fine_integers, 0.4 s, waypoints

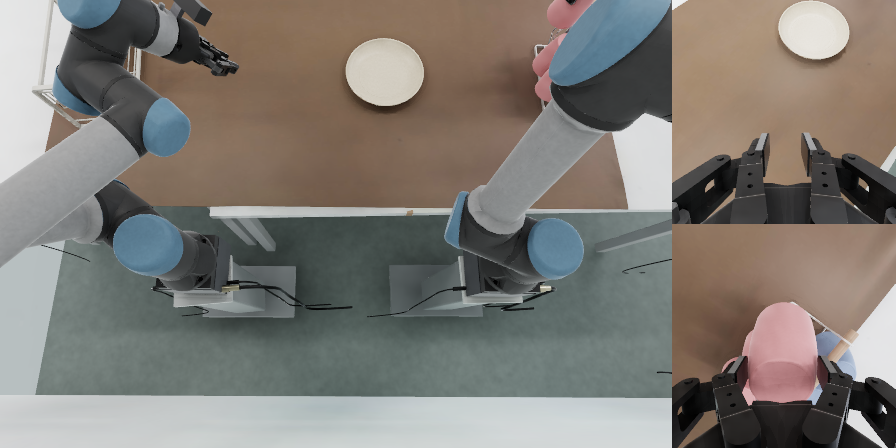R 610 -544 256, 2 -12 -99, 58 -81 11, 61. L 367 260 307, 32 -40 -86, -73 -68 4, 29. Camera -156 25 973, 26 1 -97, 1 -100 0
61015,-54354,25574,28782,9213,-246,6058,36667,25973,30665,25818,-11068,6836,2930

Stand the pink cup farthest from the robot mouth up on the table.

55832,-40744,27392,33270,13054,-2251,2066,39687,9310,28989,20923,-10330,12128,2930
